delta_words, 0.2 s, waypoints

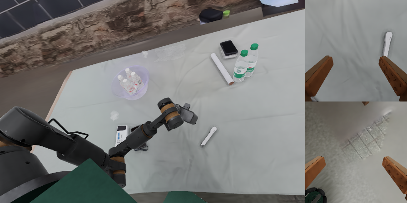R 484 876 -108, 25 91 32, 81 -1 -59, 72. L -37 673 353, 18 94 28, 80 2 -60, 56. Base. Head 36 59. Camera 833, -25 79 57, 95 31 0

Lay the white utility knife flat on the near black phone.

R right 0 tipaway 0 open 1 L right 33 down 19 near 40 tipnear 1 cw 3 close 1 B500500500 E499500
